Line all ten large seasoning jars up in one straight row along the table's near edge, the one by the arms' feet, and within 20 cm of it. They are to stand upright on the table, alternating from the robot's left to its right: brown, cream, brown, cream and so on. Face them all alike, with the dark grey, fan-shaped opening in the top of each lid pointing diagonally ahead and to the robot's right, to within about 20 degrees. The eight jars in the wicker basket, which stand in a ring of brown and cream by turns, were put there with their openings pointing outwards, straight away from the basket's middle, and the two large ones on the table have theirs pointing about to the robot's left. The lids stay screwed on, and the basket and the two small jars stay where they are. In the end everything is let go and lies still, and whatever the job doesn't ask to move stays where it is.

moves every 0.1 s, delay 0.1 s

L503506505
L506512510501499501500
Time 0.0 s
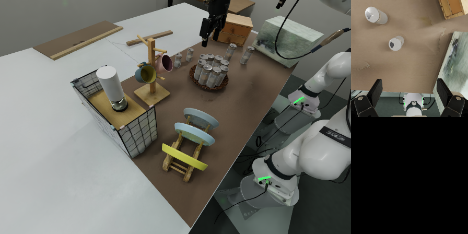C554 R669561522500600497564503577088e761518453 L542572403507600495566500575087e619524323

L515529525501498502500
L523544539502497503500
L531558549503496503500
L535566554503496504500
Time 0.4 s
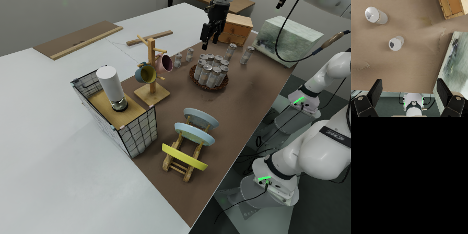C554 R669561522500600497564503577088e761518453 L547583413505600496566499575087e620524324

L533569549503495504500
L529568543502495504500
L518555527502495504500
L509541515501496504500
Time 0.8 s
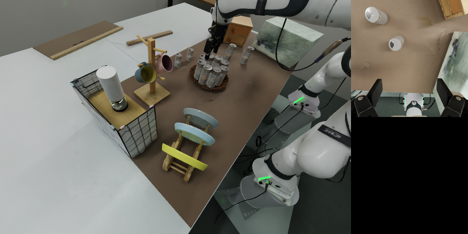C554 R669561522500600497564503577088e761518453 L557604428503600499563499578087e620525328

L501521505501497504500
L498507500501498503500
L498499499501499503500
L498497499500499503500
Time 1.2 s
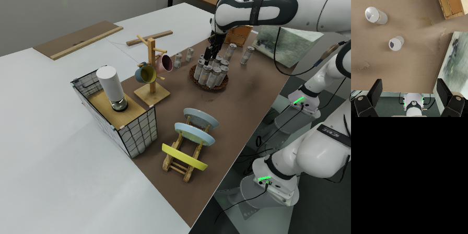C554 R669561522500600497564503577088e761518453 L558610430503600500562499579087e620525329

L498497498
L498498498
L499498498
L501498498
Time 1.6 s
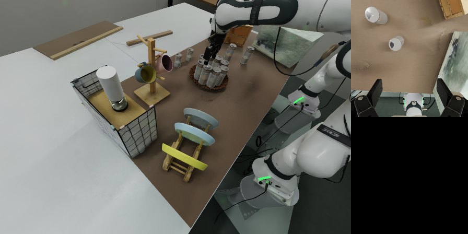C554 R669561522500600497564503577088e761518453 L557610429501600500561500579087e620525329

L502498498
L502499499
hold
hold
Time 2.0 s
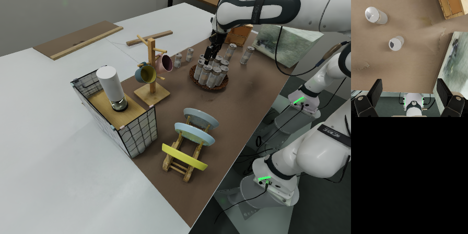C554 R669561522500600497564503577088e761518453 L557609429500600500561500579087e621525329

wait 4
L499506501
L499513501
L498528501
L498540501
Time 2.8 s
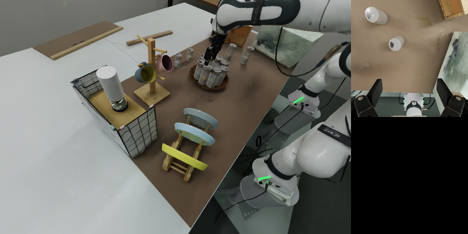C554 R669561522500600497564503577088e761518453 L557612429500600500561500579087e621525329

L498540502
L497535502
L496522502
L496511502
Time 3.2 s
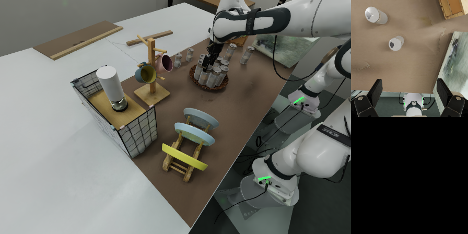C554 R669561522500600497564503577088e761518453 L558622429500600500561500579087e620526330

L496504502
L496502502
L496502502500499500460
L497502502500500500460
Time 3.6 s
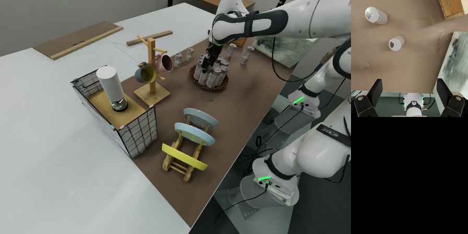C554 R669561522500600497564503577088e761518453 L558623429500600500561500579086e619526330

L497502502500500500460
L498501502500500499460
L499503499499500499460
L499503499499500499460
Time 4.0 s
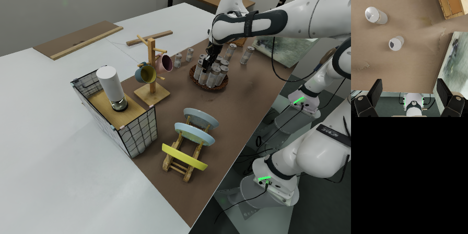C554 R669561522500600497564503577088e761518453 L557622430499600500561500579058e619526330

L499503499499500499460
L499503499
L499503499
L499503499
L499502499
L499493498
L499483498
L495466489499502499490
L490451481500503499490
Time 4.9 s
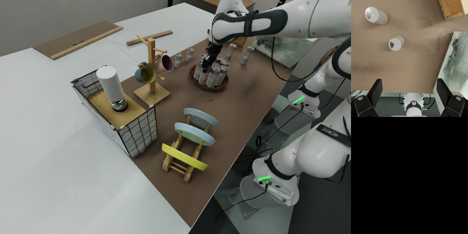C554 R669561522500600497564503577088e761518453 L556621429500600500561500579058e619526330

L485453464500519500490
L482461449501533500490
L494474438501549499490
L504484450501540499490
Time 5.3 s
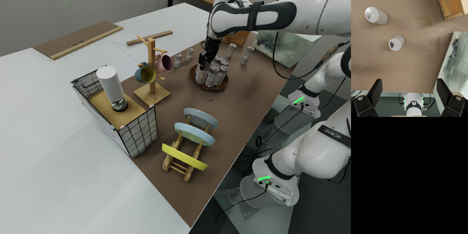C554 R669561522500600497564503577088e761518453 L548612419499600499579501562058e621524325

L518490448501547499490
L523491463501536499490
L532493458502547499490
L537494451503558499490
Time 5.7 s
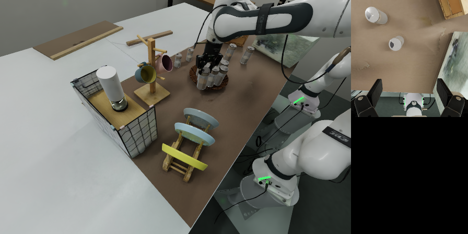C554 R669561522500600497564503577088e761518453 L550613406500600497597501525058e626521318

L543495444504566499490
L537494454504551499490
L541494451505554499490
L545496449505561499490
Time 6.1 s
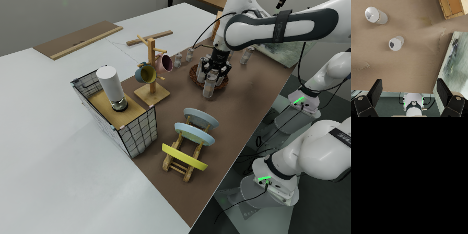C554 R669561522500600497564503577088e761518453 L557613393501600496595498469058e635518308

L550498444505569499490
L553499441505573499490
L554499439505574500490
L552501438505563501490
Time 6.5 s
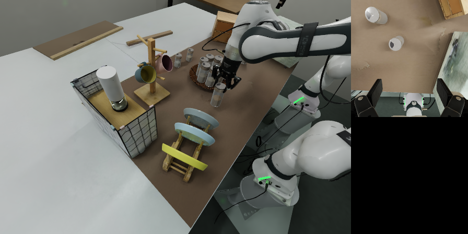C554 R669561522500600497564503577088e761518453 L569615377502600496552495415058e646518294

L551504438505552501490
L544513446505534502490
L538522454504521502490
L527523471504512502490
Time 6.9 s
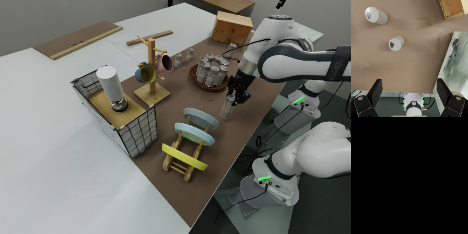C554 R669561522500600497564503577088e761518453 L580619361502600497516496401058e656521279

L517521485504508502490
L510515494503505502490
L506510499503504502490
L504505500503504501490
